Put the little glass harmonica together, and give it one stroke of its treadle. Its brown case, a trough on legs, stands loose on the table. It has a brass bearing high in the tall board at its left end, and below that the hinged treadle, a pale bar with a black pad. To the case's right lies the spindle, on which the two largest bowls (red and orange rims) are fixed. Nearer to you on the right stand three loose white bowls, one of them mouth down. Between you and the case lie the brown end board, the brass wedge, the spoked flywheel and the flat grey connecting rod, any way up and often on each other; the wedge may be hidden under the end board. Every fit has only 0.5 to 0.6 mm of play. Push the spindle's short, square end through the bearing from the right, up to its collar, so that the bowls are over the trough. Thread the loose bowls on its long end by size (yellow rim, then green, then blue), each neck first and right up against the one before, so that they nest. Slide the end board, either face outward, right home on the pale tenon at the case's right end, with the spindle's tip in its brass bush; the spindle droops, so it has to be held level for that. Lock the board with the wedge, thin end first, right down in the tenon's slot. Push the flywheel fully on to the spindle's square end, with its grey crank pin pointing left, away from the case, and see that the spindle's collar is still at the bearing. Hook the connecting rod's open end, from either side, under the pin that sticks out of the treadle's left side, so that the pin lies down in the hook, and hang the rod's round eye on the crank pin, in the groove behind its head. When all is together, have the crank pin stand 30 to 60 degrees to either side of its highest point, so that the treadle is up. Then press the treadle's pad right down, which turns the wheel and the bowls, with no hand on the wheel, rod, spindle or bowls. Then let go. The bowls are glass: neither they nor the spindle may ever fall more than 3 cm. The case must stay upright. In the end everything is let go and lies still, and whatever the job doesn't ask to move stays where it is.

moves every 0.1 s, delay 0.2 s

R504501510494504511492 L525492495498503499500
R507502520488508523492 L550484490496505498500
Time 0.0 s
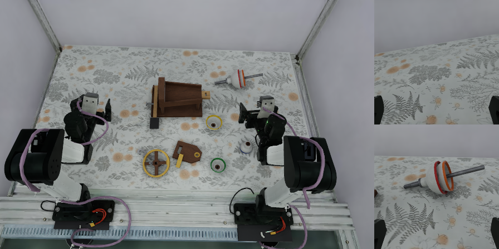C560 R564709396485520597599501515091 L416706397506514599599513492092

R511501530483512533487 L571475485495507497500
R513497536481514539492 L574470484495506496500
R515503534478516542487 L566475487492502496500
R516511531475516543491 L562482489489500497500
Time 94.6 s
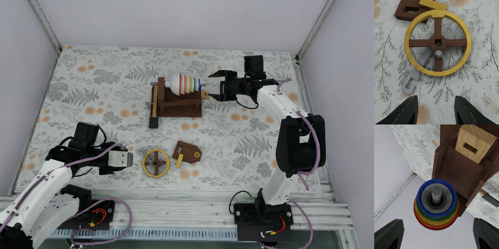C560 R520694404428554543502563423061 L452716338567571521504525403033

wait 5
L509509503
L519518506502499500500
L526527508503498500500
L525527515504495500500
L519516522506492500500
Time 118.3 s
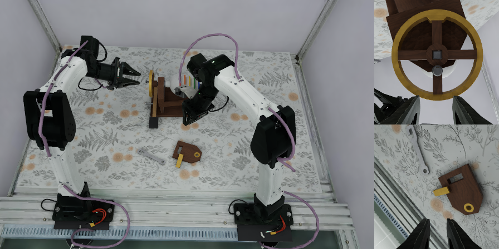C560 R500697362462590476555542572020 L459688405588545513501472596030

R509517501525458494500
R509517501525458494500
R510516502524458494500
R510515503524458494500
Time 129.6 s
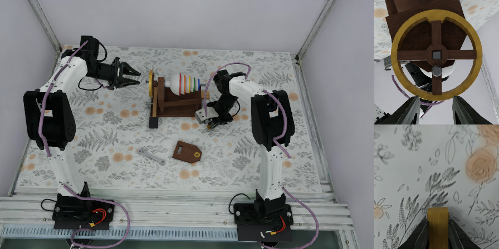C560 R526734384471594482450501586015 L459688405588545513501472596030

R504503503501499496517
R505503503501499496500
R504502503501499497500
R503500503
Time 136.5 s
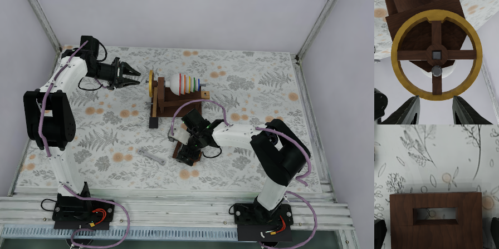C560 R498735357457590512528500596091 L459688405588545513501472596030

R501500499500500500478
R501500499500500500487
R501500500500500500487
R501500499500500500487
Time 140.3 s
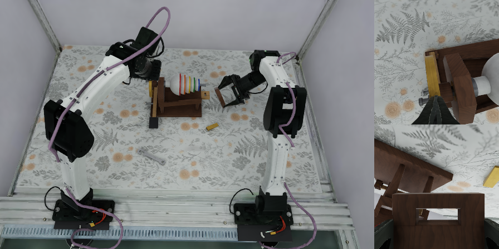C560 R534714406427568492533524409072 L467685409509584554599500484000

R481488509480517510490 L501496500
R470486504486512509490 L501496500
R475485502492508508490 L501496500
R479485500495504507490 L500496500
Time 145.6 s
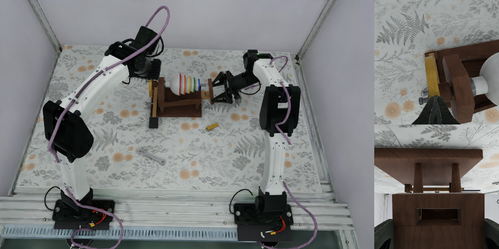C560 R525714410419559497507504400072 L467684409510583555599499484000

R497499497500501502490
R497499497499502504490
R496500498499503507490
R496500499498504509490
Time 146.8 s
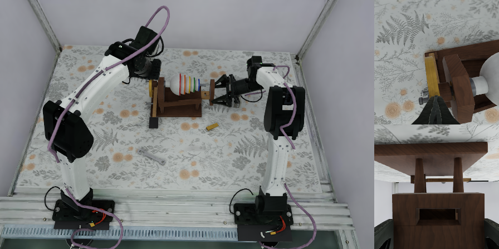C560 R525714409412548504497503400072 L467684409510583555599499484000

R492499499500499504490
R492499499500498504490
R493499499500498504490
R493499499500498504490
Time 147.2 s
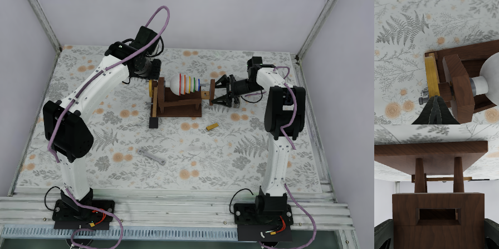C560 R525714409412547505496502400072 L467684409510583554599499484000

R493499499500498504490
R496499500500498504490
R500499500500498503490
R506500500
R509500501
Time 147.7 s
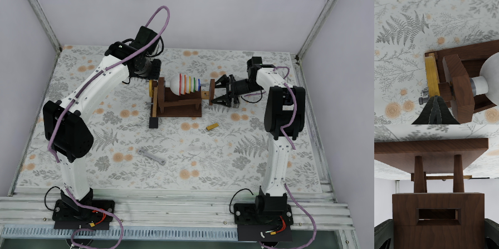C560 R525714409411546504496503400072 L467684409510583554599499484000

R511499502500498499490
R512498502500497496490
R512497502499495492490
R513496503500495488490
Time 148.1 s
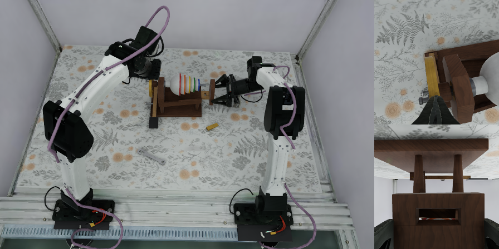C560 R525713409412547503499504400072 L467684409510583554599499484000

R514500502500495486490
R515507499498495485490
R512513497496497488490
R507516496496498490490
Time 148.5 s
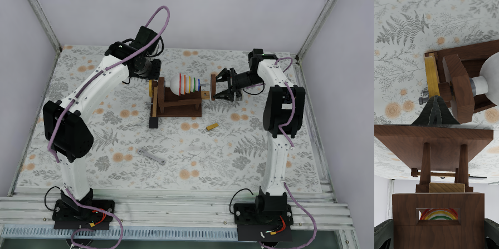C560 R526708411415553501504509400072 L467684409510583554599499484000

R505516495496499493490
R504514496496499494490
R505513497497499495490
R507513498497500495490
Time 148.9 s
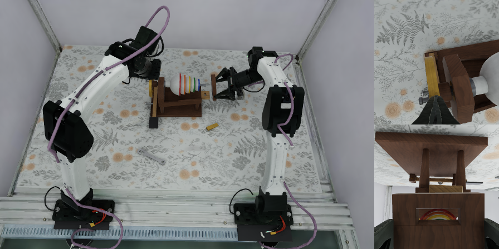C560 R526709411417556499506508400072 L467684409510583554599499484000

R507512498497500495490
R507513498497500495490
R507511498497500496490
R505509499498500497490
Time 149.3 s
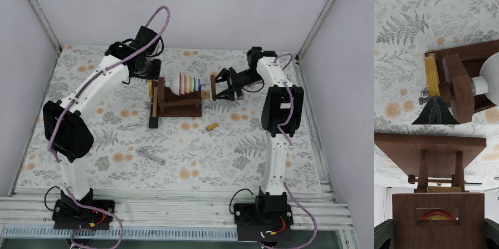C560 R527709411418557499506506400072 L467684409510583554599499484000

R504505500
R503500502
R502497502
R501497502
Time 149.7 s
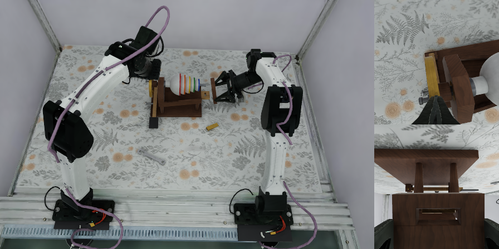C560 R528713410420560496507503400072 L467684409510583554599499484000

R500497502
R500497502
R499498501
R499499501
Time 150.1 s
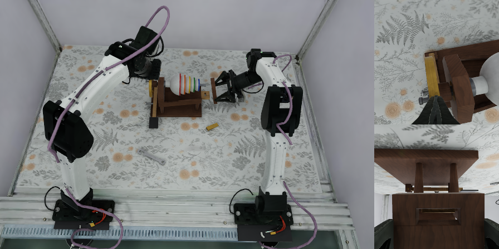C560 R528712410420560497507504400072 L467684409510583554599499484000

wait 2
R498500501
R495500501
R494500501
R494500502
R494500502
R493500502
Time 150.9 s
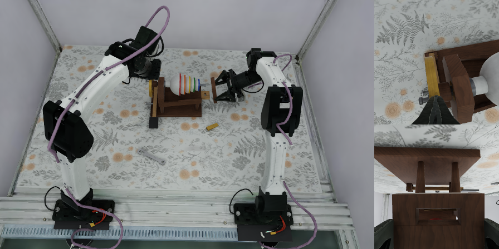C560 R528712411420560497507505400072 L467684409510583554599499484000

R492500501
R491500501
R492500501
R494500500
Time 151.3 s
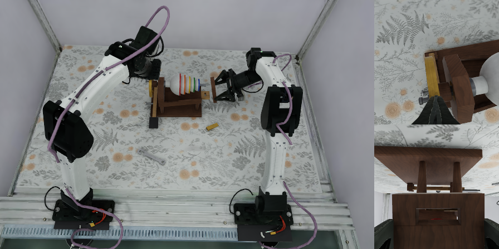C560 R527712411420560498507505400072 L467684409510583554599499484000

R495500500
R495500500
R495500500
R496500500
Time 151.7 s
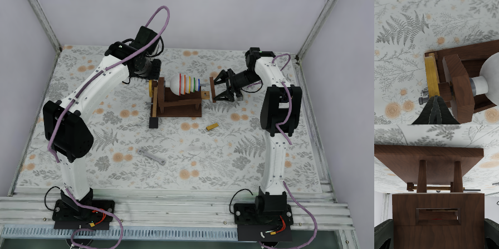C560 R526712411420560498507505400072 L467684409510583554599499484000

R497500499
hold
hold
hold
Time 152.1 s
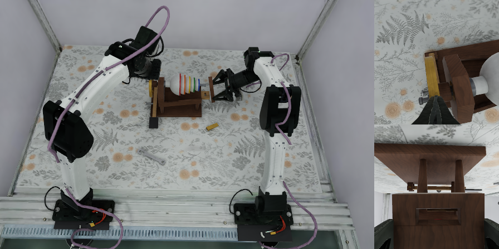C560 R525712411420560498507505400072 L467684409510583554599499484000

hold
R499500499
hold
R498500500499500501490
R497500500
R496500500
R496500500
R497500501
R498500501
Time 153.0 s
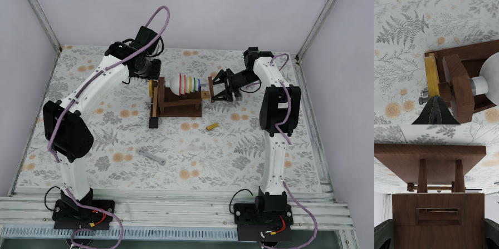C560 R525712411420560497506504400072 L467684409510583554599499484000

R498501500
R498501499
R498502498
R499503497
R499501497
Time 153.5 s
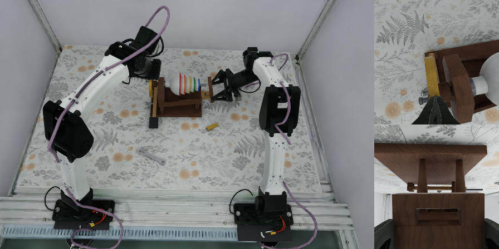C560 R525713411420560497506504400072 L467684409510583554599499484000

R498500497
R498499496
R498499495
R497499494
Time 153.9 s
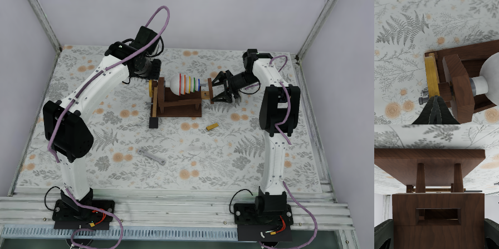C560 R525714411419559497506503400072 L467684409510583554599499484000

R497499493
R497499493499500501490
R497499494498501504490
R497499494498502506490
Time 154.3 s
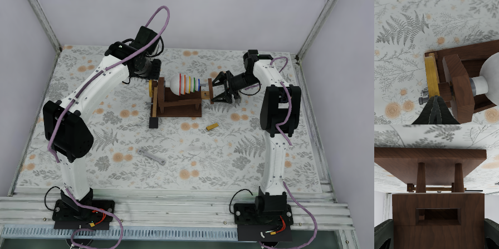C560 R525714411419558499505505400072 L467684409510583554599499484000

R496499494498502507490
R495499495498503507490
R494499495498503508490
R494499496498503508490
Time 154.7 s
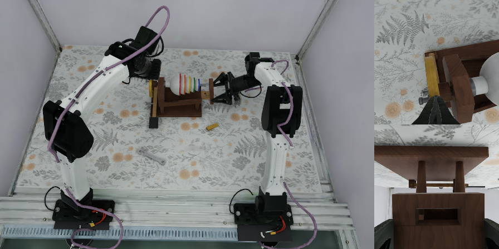C560 R525714410415552501502505400072 L467684409510583554599499484000

R492495498500503509490
R492489500502502508490
R492487500503500505490
R492486501504499503490
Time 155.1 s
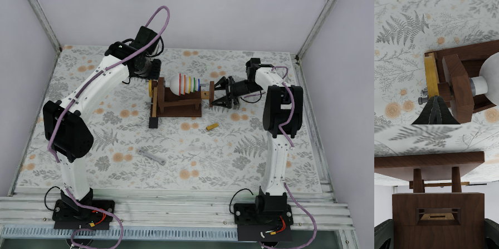C560 R525717409412547502497499400072 L467684409510583554599499484000

R492486501504499503490
R492486501504499503490
R492486501504499503490
R492486501505498503490
